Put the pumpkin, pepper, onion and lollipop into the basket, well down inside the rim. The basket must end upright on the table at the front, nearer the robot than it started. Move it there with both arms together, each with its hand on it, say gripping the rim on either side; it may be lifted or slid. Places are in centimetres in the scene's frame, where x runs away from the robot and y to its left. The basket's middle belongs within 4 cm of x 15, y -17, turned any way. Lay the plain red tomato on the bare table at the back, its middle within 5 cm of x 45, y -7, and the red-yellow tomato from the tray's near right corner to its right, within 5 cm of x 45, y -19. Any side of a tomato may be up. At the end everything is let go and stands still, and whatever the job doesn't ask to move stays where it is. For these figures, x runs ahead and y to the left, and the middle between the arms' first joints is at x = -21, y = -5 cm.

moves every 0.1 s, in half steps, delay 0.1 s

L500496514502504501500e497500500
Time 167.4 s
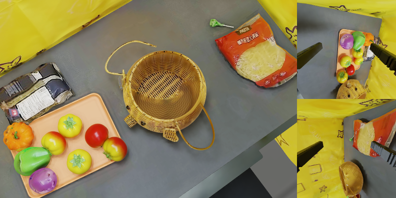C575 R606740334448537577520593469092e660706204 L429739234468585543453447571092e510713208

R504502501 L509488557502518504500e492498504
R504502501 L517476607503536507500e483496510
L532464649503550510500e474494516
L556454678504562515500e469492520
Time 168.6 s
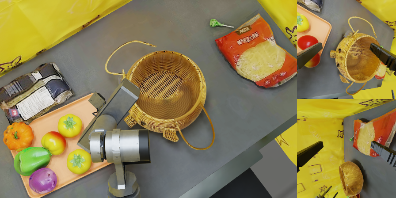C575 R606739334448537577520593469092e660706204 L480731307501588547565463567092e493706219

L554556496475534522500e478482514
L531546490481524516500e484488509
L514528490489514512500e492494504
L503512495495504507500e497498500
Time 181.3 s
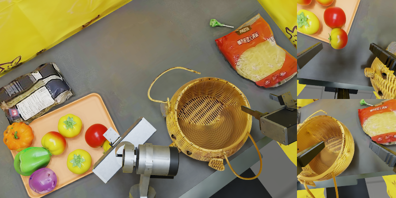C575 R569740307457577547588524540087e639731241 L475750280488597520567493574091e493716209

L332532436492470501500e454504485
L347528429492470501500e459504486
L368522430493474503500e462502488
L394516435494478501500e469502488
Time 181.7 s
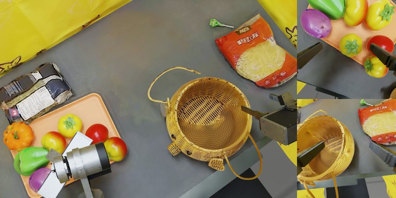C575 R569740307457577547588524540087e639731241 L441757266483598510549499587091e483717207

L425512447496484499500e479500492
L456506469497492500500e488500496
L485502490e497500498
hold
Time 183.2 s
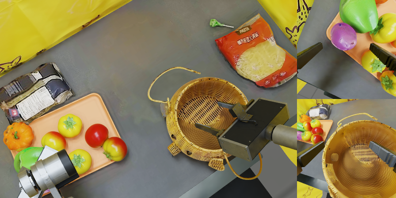C575 R528737294434568532562526574087e628732256 L428759257482598506541502591091e479717205

R354512415517452504500e449490579
R374528419517454500500e448484581
R393542433518458495500e448478581
R414556452520466492500e449472579
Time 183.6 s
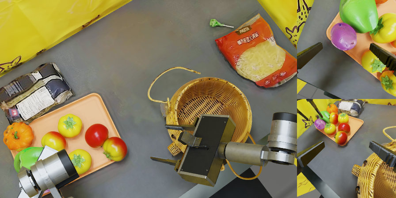C575 R503742279426565517537518591087e619730271 L428759257482598506541502591091e479717205

R432562475519474491500e454468573
R447562499517480490500e460466565
R460558518517484490500e467468555
R472548527515490493500e475472546
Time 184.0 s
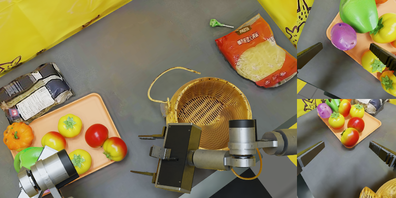C575 R489755275428568512519503598087e610724285 L428759257482598506541502591091e479717205

R482534526511494495500e481478533
R489518519507496497500e489486519
R496506509e495494507
hold
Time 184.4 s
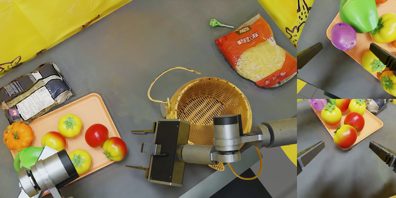C575 R485761279429570513515496599087e606719291 L428759257482598506541502591091e479717205

hold
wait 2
R491508499498502499500 L494510498500502500500
R483516500 L490520498499506502500
R480518501 L490522498497508500500
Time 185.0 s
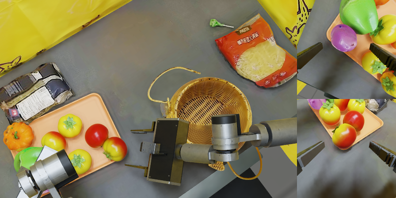C575 R484762279430570514516497599087e605719290 L426760257481598506542502591091e479717205

R480520501497500500500e492508465 L491522496497508500500
R480520501e493510461 L491522496497506500500
R481522499 L492524497498506499500
R480518501 L493524500
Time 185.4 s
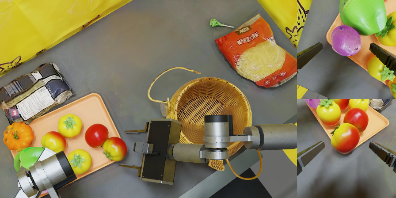C575 R480767279430570512516498599087e603720286 L425765257482598505547504588091e477718203

R482518502 L494526501
R482520502 L494526501
R481520503e486498475 L497526500
R481520503e485498472 L497526500
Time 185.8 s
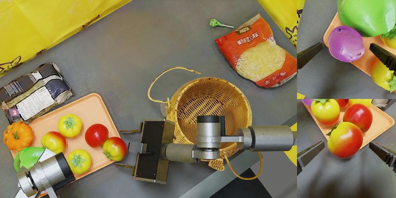C575 R475771280430570513515498599087e600719283 L423771257482598506548504587091e477719201

R483520500 L496524499
R490510500498502499460 L497514500500498500460
R497502500498502499460 L500504500500498500460
R500500500500500500461 L500500500500500500460
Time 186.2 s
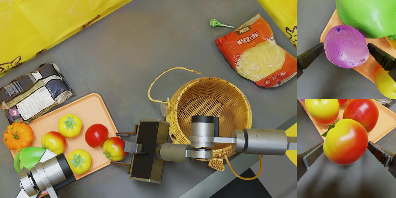C575 R473774280430571513516498599070e598718280 L423774257482598505548504588075e477720200

R500500500500500500475 L500500500500500500473
R500500500500500500477 L500500500500500500474
R500500500500500500477 L500500500500500500475
R500500500500500500477 L500500500500500500475
R500490500 L500488500
R500480500 L500476500
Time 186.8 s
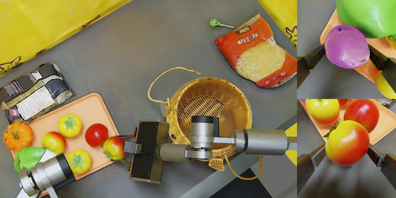C575 R473774280430571512516498599061e598718280 L423774257482598505548504588067e477719200

R499476502 L500474500
R499476502 L500472500
R500476500 L502472501
R500476500 L502472501
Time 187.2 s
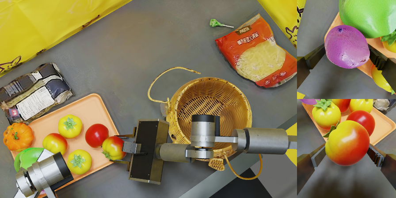C575 R473769280430571512516499599061e598717281 L423769256482598505547504588067e476718202

R499476502 L500470500
R499476502 L499470502
R500476500 L499472502
R500476500 L500472500
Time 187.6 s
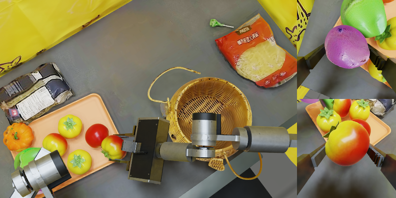C575 R473764280430571512516499599061e597717282 L423763256482598505547504588067e475717204

R500478500 L500472500
R499476502 L502472501
R499476502 L502472501
R500476500 L500472500
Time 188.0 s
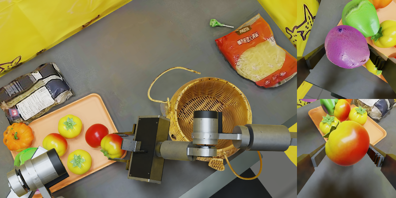C575 R473759280430571512516498599061e596716283 L423757256482598505547504588067e474715206

R500486500 L500482500
R500496500 L500494500
hold
hold
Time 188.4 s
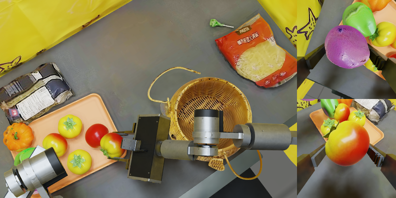C575 R473756280430571513516498599061e596715283 L423754256482598505547504588067e474714207

R499498516499502502490e500500503
R493494559497512505490e504500505
R492494612495524507490e503498510
R497498657494534508490e504498512
R512502689493540510490e507498515
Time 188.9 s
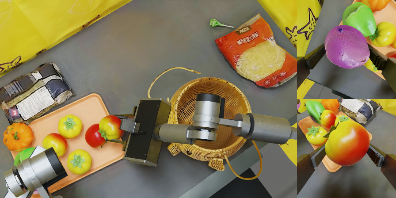C575 R472755297429568519528502596061e597715285 L423754256482598505547504588067e474714207

R533512704491544509490e509498519
R552524705490546508490e509496521
R565532690491542506490e509496521
R572538665492538504490e511498520
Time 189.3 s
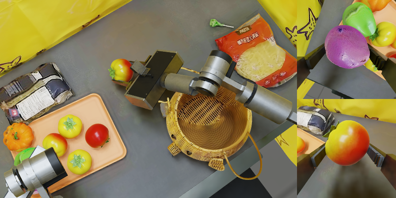C575 R481759344435566539560512579061e598714289 L423754256482598505547504588067e474714207

R569538631492532504490e510498517
R557530593495522504490e508500513
R535520554497512500490e505500506
R515510520e500500503
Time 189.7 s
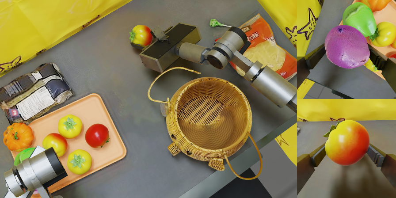C575 R493765365441566547572516568061e600714292 L423754256482598505547504588067e474714207

hold
hold
hold
hold
R501508498500500500507
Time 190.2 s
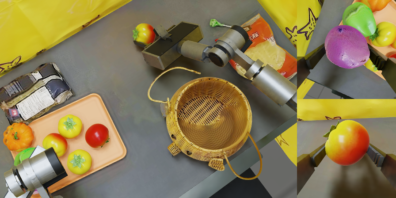C575 R494766366442567547573516567061e600714292 L423754256482598505547504588067e474714207

R501520498
R501524498
R503524500500500500507
R503522500
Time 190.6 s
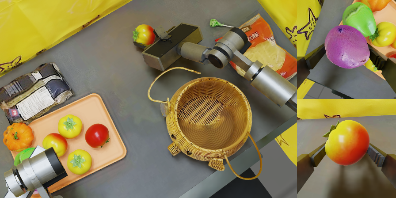C575 R494769366442566547573516567063e600714292 L423754256482598505547504588067e474714207

R501522498
R501514498500500500517
R500504500500500500517
R500500500500500500510
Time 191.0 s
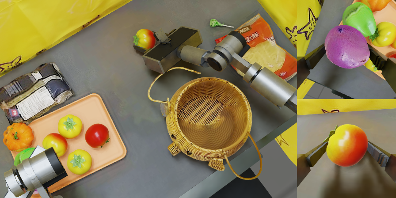C575 R494773365442566547573516567075e600714292 L423754256482598505547504588067e474714207

hold
hold
hold
R505494496
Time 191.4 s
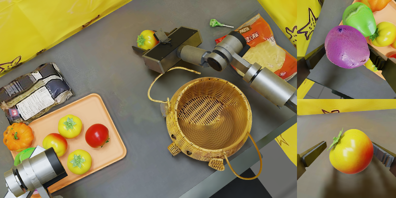C575 R494773365442566547573516567079e600714292 L423754256482598505547504588067e474714207

R511488491
R515486489
R515486489
R515486489
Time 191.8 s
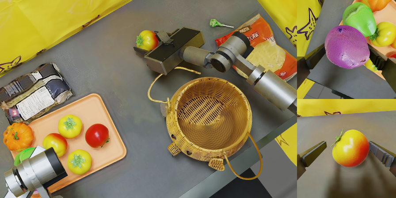C575 R496770363441566547572517567079e602716290 L423754256482598505547504588067e474714207

R515486489
R514486490498500499507
R512486489498500499507
R514486488
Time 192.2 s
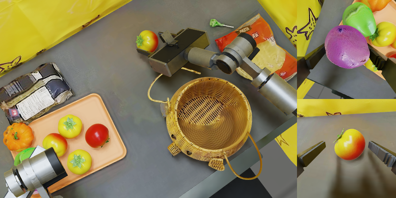C575 R499766361442567546572517567086e605719287 L423754256482598505547504588067e474714207

R515486489
R509494494
hold
hold
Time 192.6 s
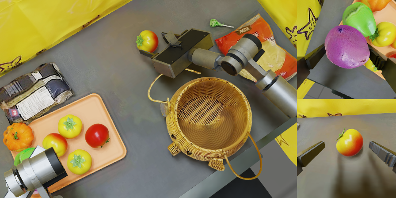C575 R501764359442567547572517567086e606720286 L423754256482598505547504588067e474714207

hold
R503496507e500500500
R513490526503500495500e495496504
R527482548507502490500e489490509
R539472569509504487500e484484513
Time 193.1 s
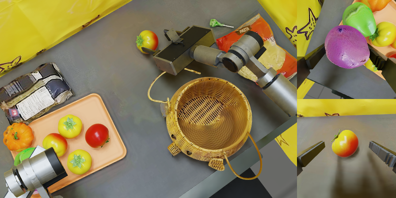C575 R503764363444568548573513567086e605720286 L423754256482598505547504588067e474714207

R553470581509504484500e479478517
R566470588507504480500e475474519
R578476587503502478500e471468521
R586482575500500476500e471466521
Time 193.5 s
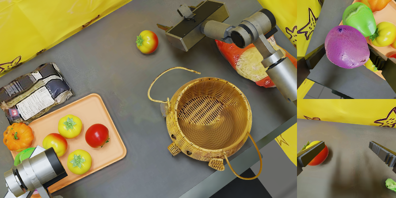C575 R516758381455572553575499566086e601715290 L423754256482598505547504588067e474714207

R591492561494500474500e471462524
R590502546488496475500e471460524
R586512526484492477500e474460523
R579518506481490479500e476462520
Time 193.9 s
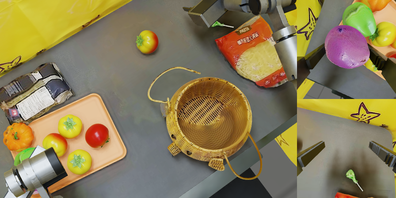C575 R536757393468582548572488568086e595707295 L423754256482598505547504588067e474714207

R568524489478488482500e477462518
R554526475478484487500e481466516
R542526464478484490500e484470513
R532522461479484492500e486472512
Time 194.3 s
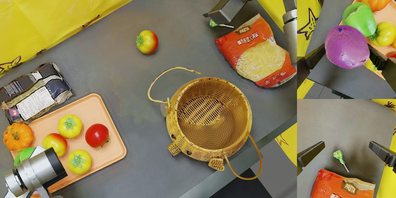C575 R550763390475592531563491577086e591699299 L423754256482598505547504588067e474714207

R521518463481486496500e489476512
R512512472487490498500e493484507
R505506482493492500500e496492502
R501502491e499496502
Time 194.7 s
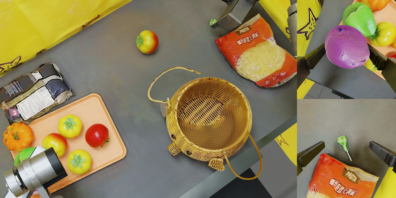C575 R554767382476595517554499584086e589695301 L423754256482598505547504588067e474714207

hold
hold
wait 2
L508498513502504501490e503500502
L531492546504516501490e508494510
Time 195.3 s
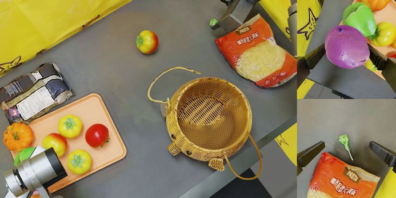C575 R554767382475595517554499584086e588695301 L423754257482598505548504588067e474714207

L564482586507530500490e511488520
L597470619512544501490e515480530
L632462639514554500490e521474537
L666456643514562500490e527468541
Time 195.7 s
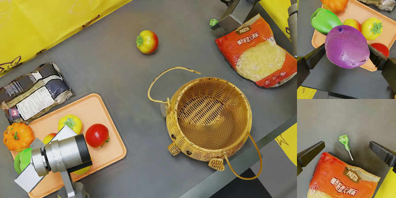C575 R554767382475595517554499584086e588695301 L439749277484597516568499573067e477711212

L697450633514568500490e532464545
L717446613513570502490e535460544
L725450587512568504490e536456542
L723456558508566506490e537454541
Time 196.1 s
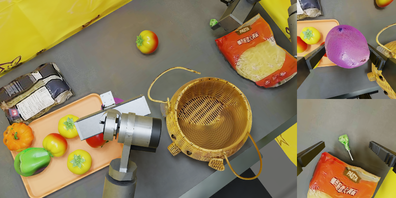C575 R554767382475595517554499584086e588695301 L482739303495595531595495530067e483703221

L709464529507562507490e538454536
L688474507504556508490e538458529
L658484491501548508490e534462524
L622490486501538508490e529468518
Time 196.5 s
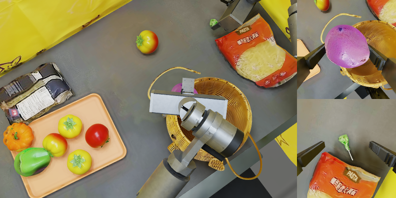C575 R554767382475595517554499584086e588695301 L524733308505594535599500487067e491694228

L586496485503526507490e521478512
L549498490502514504490e511488505
L518500495e505494503
hold
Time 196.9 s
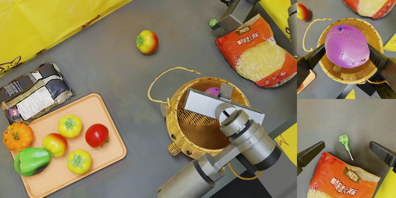C575 R554767382475595517554499584086e588695301 L541732305507593535595504470067e495690230

hold
hold
hold
L497510500500500500507
L496524502
